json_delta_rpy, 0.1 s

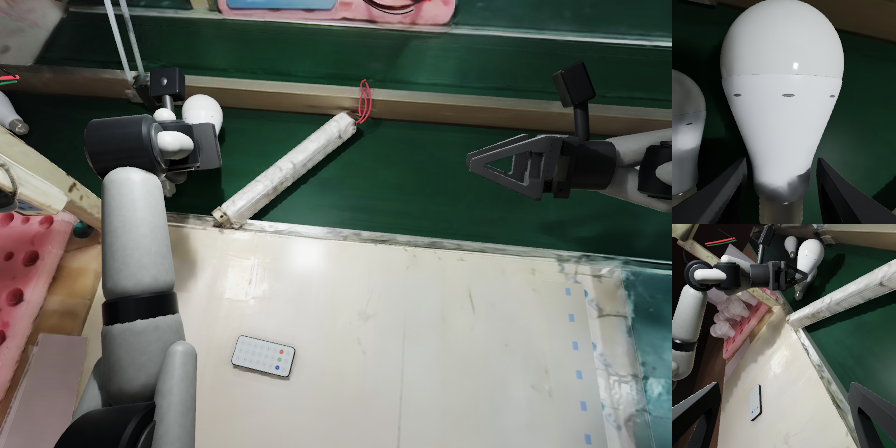R 518 -169 181, 12 97 -21, 60 -24 -76, 81. L 605 243 62, 58 6 -81, 15 -99 4, 44. Camera 265 -15 564, 39 4 -92, 6 -100 -2

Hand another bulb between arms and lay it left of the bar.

{"right": {"grip": 0.92}, "left": {"position": {"x": 4.8, "y": 1.4, "z": -13.0}, "rotation": {"roll": 0.2, "pitch": 0.2, "yaw": 0.0}, "grip": 0.00}}
